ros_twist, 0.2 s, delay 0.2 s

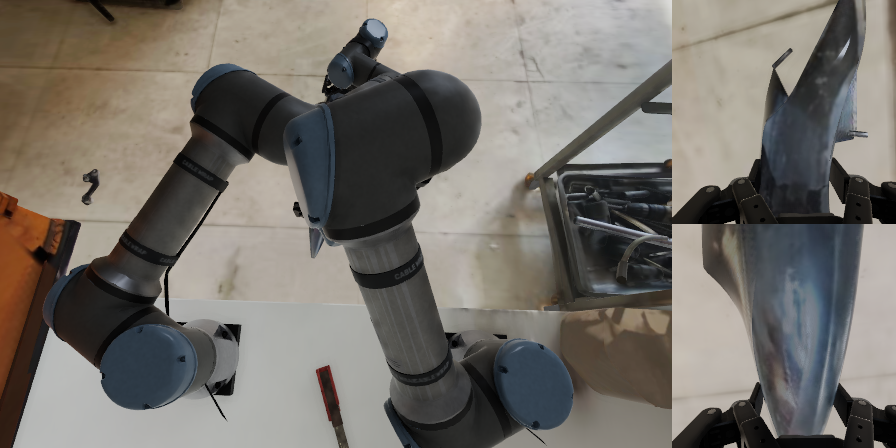R 389 71 43, 0 1 -100, -11 -99 -1, 70. L 808 31 63, 3 31 -95, -11 -94 -31, 68. Camera 56 4 1019, 31 2 -95, 4 -100 0

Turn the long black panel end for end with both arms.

right_twist: {linear: {x: -0.001, y: 0.000, z: -0.009}, angular: {x: 0.00, y: 0.00, z: 0.00}}
right_gripper: {position: 0.031}
left_twist: {linear: {x: 0.000, y: 0.000, z: -0.009}, angular: {x: 0.00, y: 0.00, z: 0.00}}
left_gripper: {position: 0.030}
